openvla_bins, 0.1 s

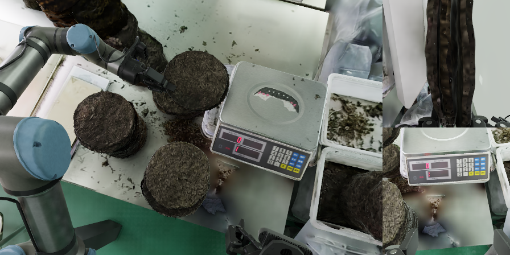R 154 229 615, 19 -22 96, 93 36 -10, 88. L -62 -122 895, 90 43 -4, 6 -22 -97, 29. Camera 1152, 0 -25 -97

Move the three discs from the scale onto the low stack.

128 128 128 128 128 128 255 115 121 141 129 126 127 0
